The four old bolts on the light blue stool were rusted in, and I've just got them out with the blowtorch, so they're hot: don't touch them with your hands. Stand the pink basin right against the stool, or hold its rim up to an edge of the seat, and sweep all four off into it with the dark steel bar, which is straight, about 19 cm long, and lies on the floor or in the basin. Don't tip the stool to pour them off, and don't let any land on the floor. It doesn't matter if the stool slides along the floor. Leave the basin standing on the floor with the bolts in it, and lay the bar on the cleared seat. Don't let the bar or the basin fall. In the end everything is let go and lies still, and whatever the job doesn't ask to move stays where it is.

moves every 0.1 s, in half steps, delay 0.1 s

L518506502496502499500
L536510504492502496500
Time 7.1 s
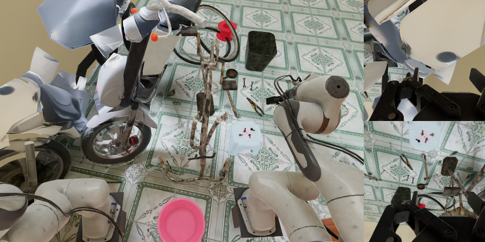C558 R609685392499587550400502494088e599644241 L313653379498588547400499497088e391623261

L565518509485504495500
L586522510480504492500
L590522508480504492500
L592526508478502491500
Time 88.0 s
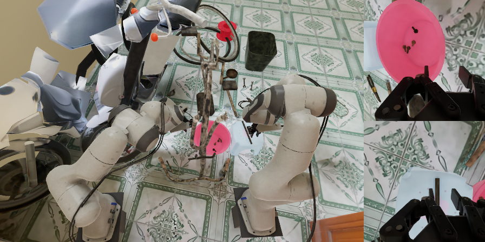C558 R622800409503598480402499482036e602639359 L519811424549587495413549499057e454673351

R501480478 L482484485
R500482483 L488488485
R500486487 L493494487
R500492494 L497500492
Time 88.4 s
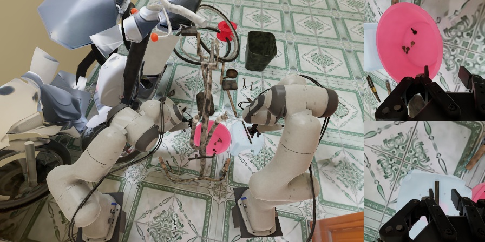C558 R623799406504598479402500482036e602638358 L517809423549587494413549499057e454671350

R501498497 L499504498
L501506502
R501504502 L502506506
R501504502 L502504506
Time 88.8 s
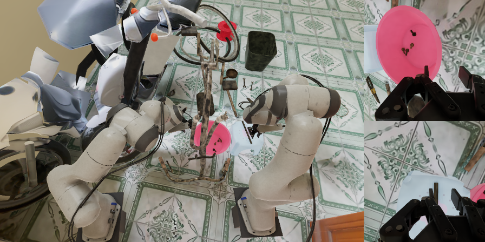C558 R623797405504598479402500482036e602637357 L516808422548588494412548499057e455670349

R501504504 L502504506
R501504504 L502504506
R501504504 L502504506
R501504504 L502504506
R501504504 L502504506
R501504504 L504504505
R501504504 L504504505
R501504504 L504504505
R501504504 L501504504
R501504504 L501504504
R501504504
R501504504
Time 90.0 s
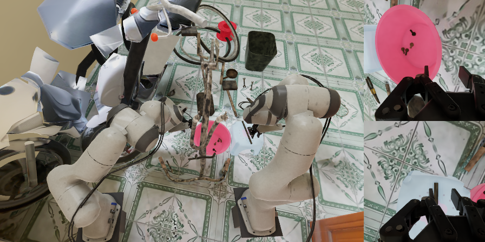C558 R623797406504598479402500482036e602637357 L516809422548588494412548499057e455671349

hold
hold
hold
hold
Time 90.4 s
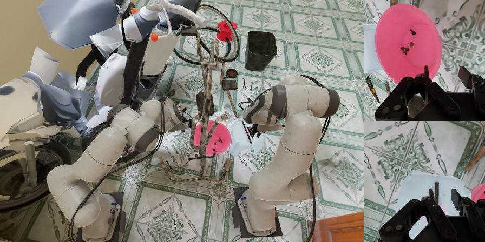C558 R623798406504598479402500481036e602637357 L516809423548588494412548499057e455671349

hold
hold
hold
hold
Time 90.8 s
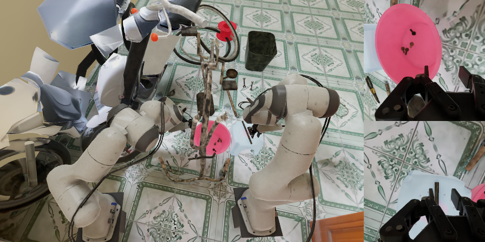C558 R623798406504598479402500481036e602637357 L516809423548588494412548499057e455671349

hold
hold
hold
hold
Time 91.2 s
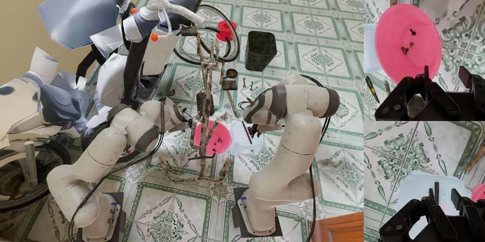C558 R623798406504598479402500481036e602637357 L516809423548588494412548499057e455671349

hold
hold
hold
hold
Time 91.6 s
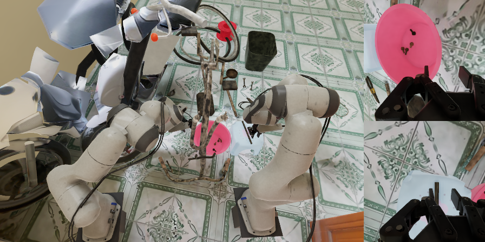C558 R623798406504598479402500481036e602637357 L516809423548588494412548499057e455671349

done
